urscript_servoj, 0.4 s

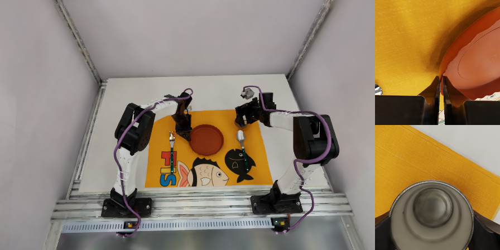R joints 4 99 51 4 -19 -18, 416 -229 60, 65 38 -66, 50 -87 -1, 74. L joints -31 123 88 -46 15 -28, 319 46 27, 0 -31 -95, -6 -95 31, 4. Camera -190 50 916, 55 0 -83, -2 -100 -1
servoj([0.0740, 1.7296, 0.8938, 0.0743, -0.3295, -0.3121]) # right
rq_move(49) # right
servoj([-0.5346, 2.1422, 1.5356, -0.8004, 0.2662, -0.4971]) # left
rq_move(245) # left

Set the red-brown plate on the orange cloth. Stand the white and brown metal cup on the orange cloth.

rq_move(64) # right
servoj([-0.5432, 2.1470, 1.5288, -0.8089, 0.2888, -0.4910]) # left
rq_move(255) # left
